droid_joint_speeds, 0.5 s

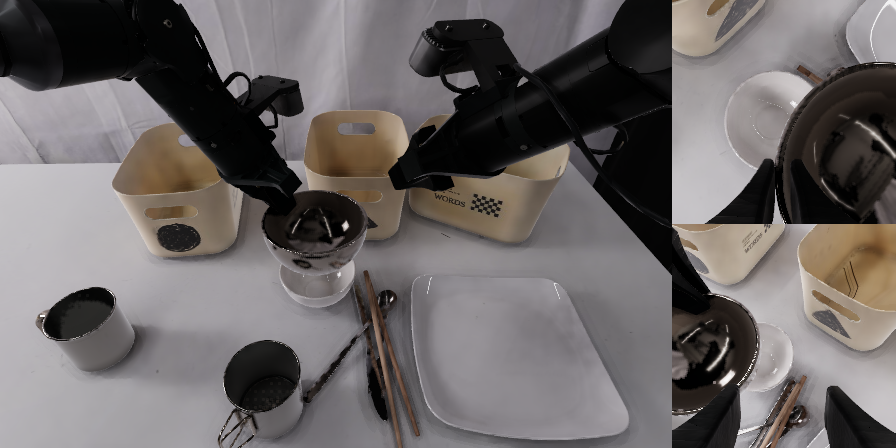R joints 12 80 -65 28 41 -30, 334 -101 261, 52 50 -69, 62 -78 -11, 46. L joints -27 105 -91 -20 61 28, 372 52 193, 19 -40 -90, -74 -66 14, 8. Camera -3 -24 469, 77 2 -64, 2 -100 -2

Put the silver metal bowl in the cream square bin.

[0.01, 0.08, -0.06, 0.04, 0.01, -0.03, 0.54, -0.04, 0.05, -0.08, 0.04, 0.03, -0.07, 1.00]
